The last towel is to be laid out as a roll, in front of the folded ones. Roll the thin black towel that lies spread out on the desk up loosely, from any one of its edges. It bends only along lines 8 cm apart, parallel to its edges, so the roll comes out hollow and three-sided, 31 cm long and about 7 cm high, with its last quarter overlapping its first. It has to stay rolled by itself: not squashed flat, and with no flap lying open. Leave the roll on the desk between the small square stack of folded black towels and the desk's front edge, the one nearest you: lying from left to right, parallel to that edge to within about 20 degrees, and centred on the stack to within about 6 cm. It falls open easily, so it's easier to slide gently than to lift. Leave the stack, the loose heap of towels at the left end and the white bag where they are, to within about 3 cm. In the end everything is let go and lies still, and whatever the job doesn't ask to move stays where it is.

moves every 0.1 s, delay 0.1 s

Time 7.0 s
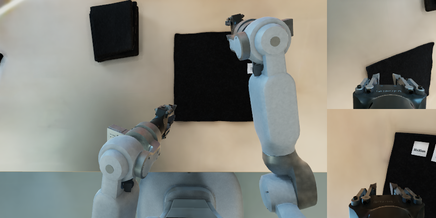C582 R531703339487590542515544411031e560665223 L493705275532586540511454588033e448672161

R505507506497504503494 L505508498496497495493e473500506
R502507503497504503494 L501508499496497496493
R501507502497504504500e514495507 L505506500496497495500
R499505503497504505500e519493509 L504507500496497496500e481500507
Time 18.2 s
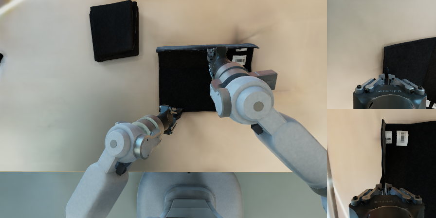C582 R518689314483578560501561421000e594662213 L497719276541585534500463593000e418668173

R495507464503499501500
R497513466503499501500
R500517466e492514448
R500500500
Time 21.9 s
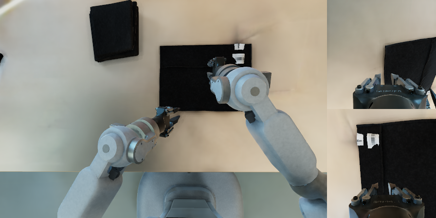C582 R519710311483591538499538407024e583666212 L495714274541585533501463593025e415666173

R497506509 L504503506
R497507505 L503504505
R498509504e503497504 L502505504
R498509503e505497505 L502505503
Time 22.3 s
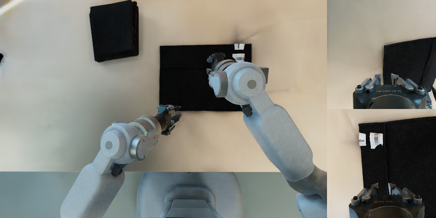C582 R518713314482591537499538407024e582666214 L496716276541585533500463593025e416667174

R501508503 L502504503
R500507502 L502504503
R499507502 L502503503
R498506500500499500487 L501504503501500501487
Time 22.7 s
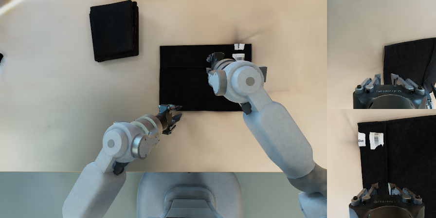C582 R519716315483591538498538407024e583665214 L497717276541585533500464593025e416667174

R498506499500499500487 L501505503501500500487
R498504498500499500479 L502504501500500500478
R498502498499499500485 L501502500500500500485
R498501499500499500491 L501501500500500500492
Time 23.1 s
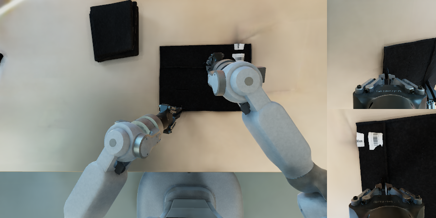C582 R519717315484591538498538407009e582666214 L497718277541585534500463593009e417667174

R498501499500499500491 L500501500500500500493
R498501499500499500491 L500500500500500500493
R498500499
R498500499
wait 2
R498486501503499500491
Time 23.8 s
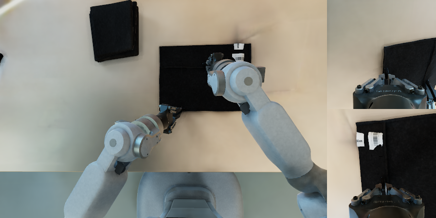C582 R518717315484591538499538408009e583665215 L497718277541585534500463593009e417667174

R497472502506498500492
R498465511504498501491
R501466520
R502477517
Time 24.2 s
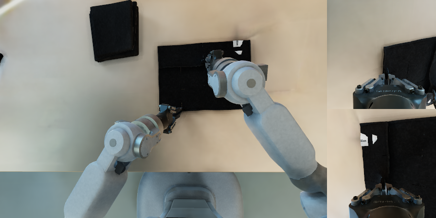C582 R518706319482590541501542409009e584664217 L497718277541585534500463593009e417667174

R501492507
hold
hold
hold
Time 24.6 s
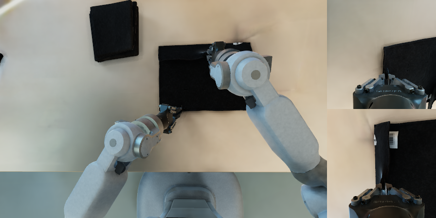C582 R518704320482589542501542409009e584663220 L497718277541585534500463593009e417667174

hold
R500492509504500500492
R500485518508500500492
R499477513509500500492
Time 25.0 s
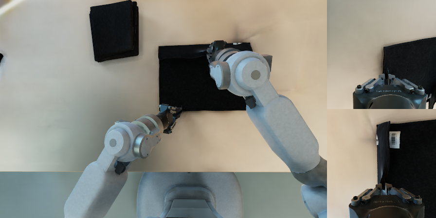C582 R518701324482587546501547412009e584663219 L497718277541585534500463593009e417667174

R500472503508500500492
R501472489508500501492
R501475478507500501492
R501485469506500500492
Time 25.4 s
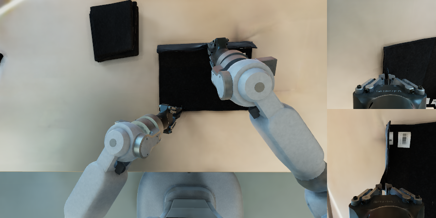C582 R518691320482581555502556417009e587664215 L497718277541585534500463593009e417667174

R501492465506500500492
R501497466505500501492e501513460
R501505468504501501492e494515454
R499512467503501501492
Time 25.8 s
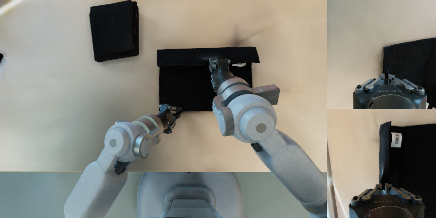C582 R518689308482577562501563422009e589667201 L497718277541585534500463593009e417667174

R499516466502500500492
R501522473502500500492e493507452
R502530480e486508450
R501533481500501501492
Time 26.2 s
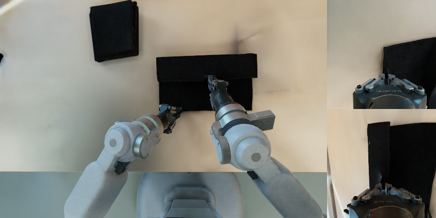C582 R518698297482574564502566425009e588670185 L497718277541585534500463593009e417667174

R502531490
R501527496498500500492
R502522500e491502492
R502513502e490502493
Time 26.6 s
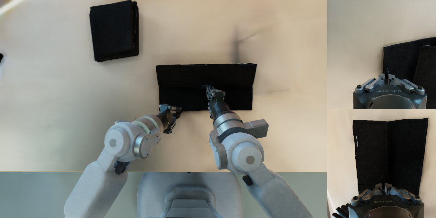C582 R518708295481575564502565424009e585671176 L497718277541585534500463593009e417667174

R501512501498500500492
R501510503
R502509505
R501508504499501500492
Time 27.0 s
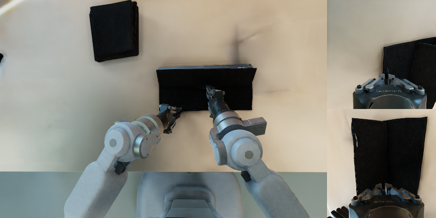C582 R518713295481576562502564423009e583671175 L497718277541585534500463593009e417667174

R501505503
R501504502
R501506501499500500492
R501507501
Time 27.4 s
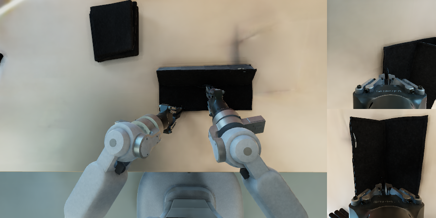C582 R518715296481577561501563422009e583672176 L497718277541585534500463593009e417667174

R501504501
hold
hold
hold
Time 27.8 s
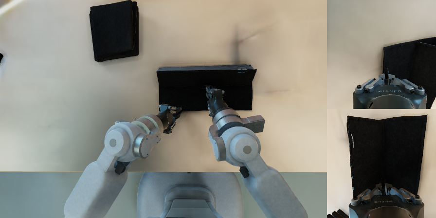C582 R518717296481577561501562422009e583672176 L497718277541585534500463593009e417667174

R501499501499500500514
R501500501499500500511
R500499502500500500508
hold
hold
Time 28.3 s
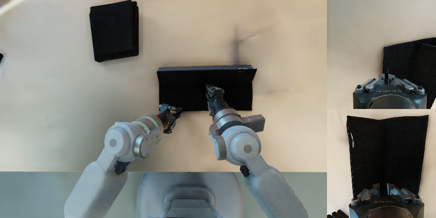C582 R518717296481577560501562421018e583672176 L497718277541585534500463593009e417667174

hold
hold
R502492493
R504483486
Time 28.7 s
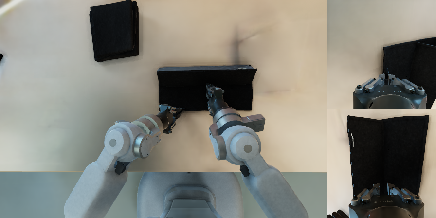C582 R518716295481578560502561421018e583671176 L497718277541585534500463593009e417667174

R507474482501501500507 L500497500
R508471482501501500507 L500494500
R506473483500500500505 L500493501
R504483490e497500490 L500495502
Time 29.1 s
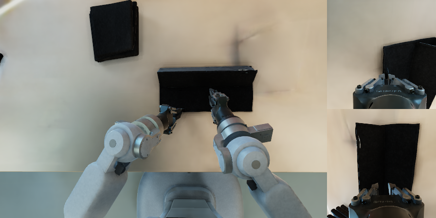C582 R521705288481578560502561421025e586670172 L497717276541585533500463593009e417667175

R504486493e494501489 L499494502
R503487491 L499493502
R503485493 L499493503
R503488494 L499494503
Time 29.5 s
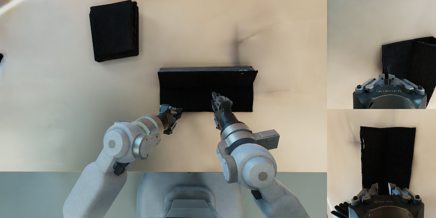C582 R522700285481578560502561421025e586670170 L498715276541585533501463593009e417667175

R504491496 L499495503
R504493496 L499496503
R504493496e496500494 L498497502
R503493496e495501494 L498496502
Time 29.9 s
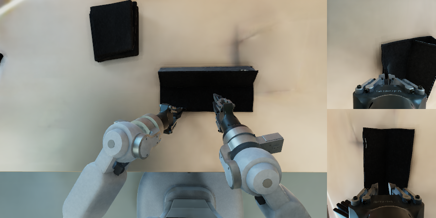C582 R523697283482578560502562421025e586670169 L498714277541585533501463593009e416667176

R501493496 L499496502
R501494497 L499496502
R501497499 L499498502e495498503
L498499502e495498503
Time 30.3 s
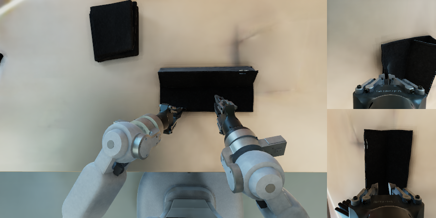C582 R523695282481578560502562421025e586670168 L497713277541585533500463593009e416667176

L499499502
L500499502
hold
hold
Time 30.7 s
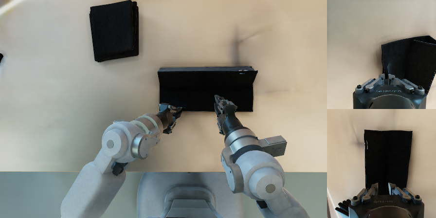C582 R523695282481578560502562421025e586670168 L497713277541585534500463593009e415667177

hold
hold
hold
R514493500500501500514 L497497492
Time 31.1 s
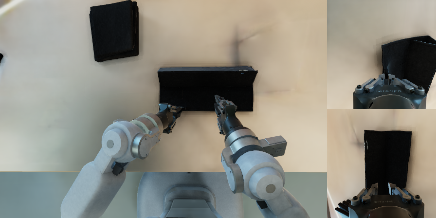C582 R523695282481578560502562421025e587669168 L497713277541585534500463593009e415667176

R527486500500501500514 L494494485
R526486502501500500510 L495494484
R526486502501500500513 L485494486501501500493
R529485501500500500511 L473494484
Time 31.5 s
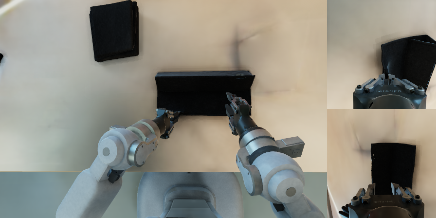C582 R533690282481578560501561421042e592667166 L494711272541585534501462593009e411664171

R527486502501500499507 L472495487
R527486503501500499512 L473496491
R528485501500499500510 L469497492
R528485503501500499507e525487500 L469498494501501500493
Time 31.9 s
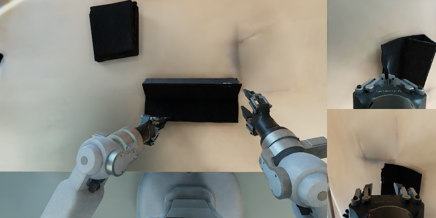C582 R544684282481578560501561421057e598664165 L481709268541584534501462593009e403659164

R516492502e521489503 L469498495
R505498501 L466499496
L469500497
L469501497
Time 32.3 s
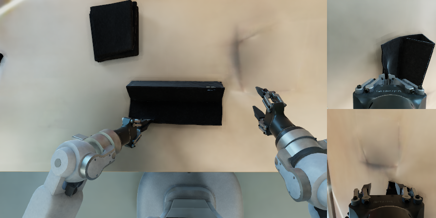C582 R549682282482578560502562421059e604661166 L468708266542584535502461592009e397652157

Re512494505 L466501496500501500493
Re514492505 L467501498
L467502498e503497487
L465501497e507500486
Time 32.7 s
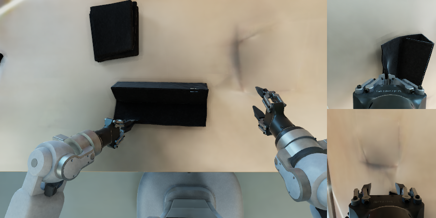C582 R548682283482578561502562421059e607660166 L455708266542584534503461592009e394648153

L469502497
L468502498500500501493
Re509494504 L465501497
Re509495504 L467501498e504500494
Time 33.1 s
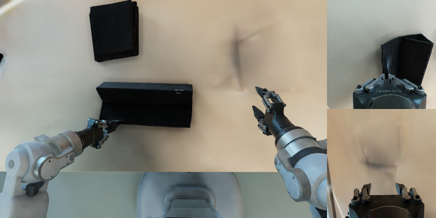C582 R548682283482577561501562421059e607659167 L442708266542584535504460592009e395646149

L469502498500500500493e507504495
L471502499
L472502498
L480502497
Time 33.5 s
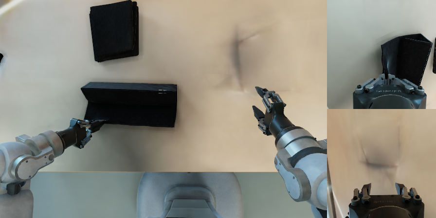C582 R548682283482578561502562421059e609659167 L430708265543583535504460591009e395646148

L484501498500501501493
L486501498e503503500
L488501498e505504500
L491501500
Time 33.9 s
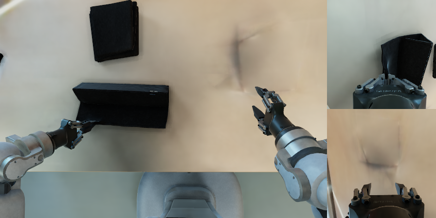C582 R548682283482577561502562421059e609658167 L425708265542584535505460591009e394645147

L492500500
L492500499
Re505497502 L492500499
Re505497502 L492501498
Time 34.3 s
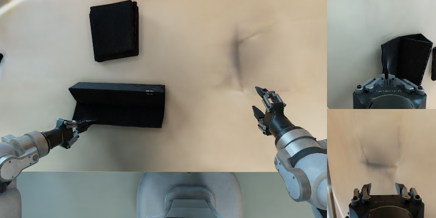C582 R548682283482577561501562421059e609658167 L422708265542584535504459591009e394645148

L495501498
L498501498
hold
hold
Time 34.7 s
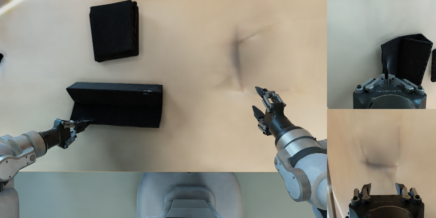C582 R548682283482578561502562421059e610658168 L421709265542584535504460591009e394645148

hold
hold
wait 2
L500486514502501499493
L501472528504500499493
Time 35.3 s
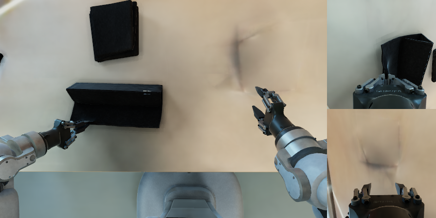C582 R548682283482577561502562421059e610658168 L421707266543583535505459591009e393645150

L500476537505500500493
L502488533504500500493
L501495527503499500493
L500497517
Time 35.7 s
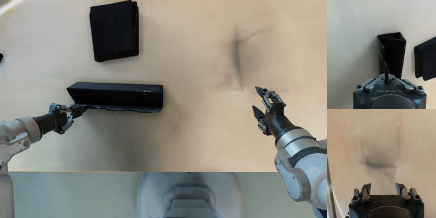C582 R548682283482577561502562421059e610658168 L421700279543581540505454589009e391647158

L500501515e505509513
L500504515502500500493e507511513
L501504514
L500504510
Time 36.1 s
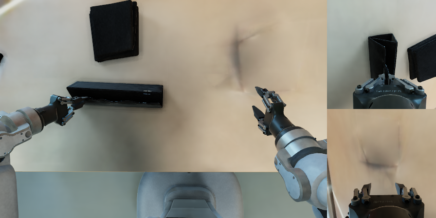C582 R548682283482577561502562421059e610658168 L421700284543580541505452588009e392649162

L500502509
L500502508501500500493
L500502509e506507506
L500503509501500500493e507508506
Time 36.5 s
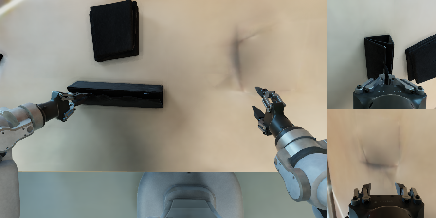C582 R548682283482577561502562421059e610658168 L421701288543580542505451587009e392651165

L501502508
L500502504
hold
hold
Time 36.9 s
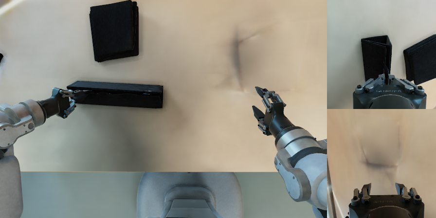C582 R548682283482577561502562421059e610658168 L422702290543579542505451587009e394652167

hold
L500500501501500500514
L501500501501500500511
L500500500500499500507
hold
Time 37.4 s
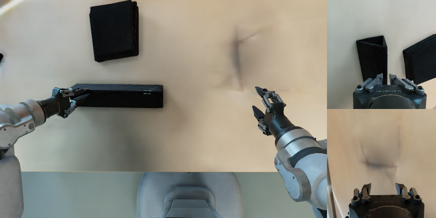C582 R548682283482577561502562421059e610658168 L422702290543579543505450587017e394652167

hold
hold
L500490500
L500480500
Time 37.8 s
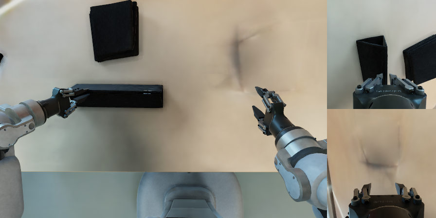C582 R548682283482577561502562421059e610658168 L422701290543579543504451587017e394652166

L500477500503499500513
L499479499505498500513
L499477490506497500519
L497472485506497500513
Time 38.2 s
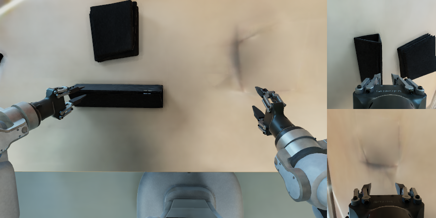C582 R548682283482577561502562421059e610658168 L421692288542577549502446584032e395651162

L497476482506497500517
L496481481506497500512
L499490488503499500507
L500495497
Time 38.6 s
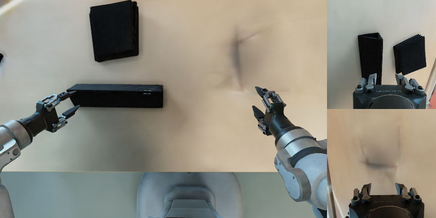C582 R548682283482577561502562421059e610658168 L419685282540574555499441581048e398651152

L501498501
hold
hold
hold
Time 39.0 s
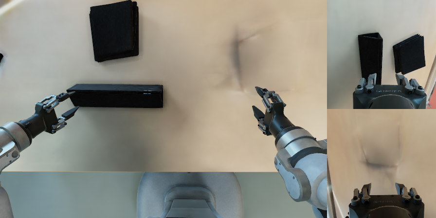C582 R548682283482577561502562421059e610658168 L419685281540573555499440580049e398651151

hold
hold
hold
hold
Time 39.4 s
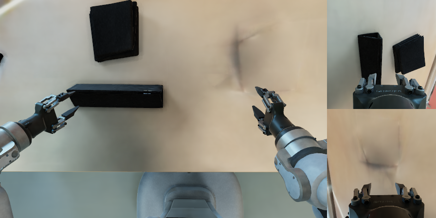C582 R548682283482577561502562421059e610658168 L419684281540573555499440580049e398651152

hold
hold
hold
hold
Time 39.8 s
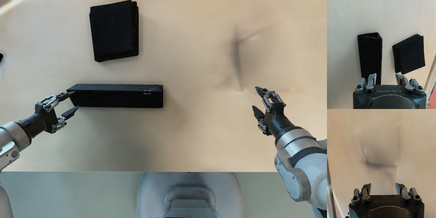C582 R548682283482577561502562421059e610658168 L419684281540573555499440580049e398651152

done
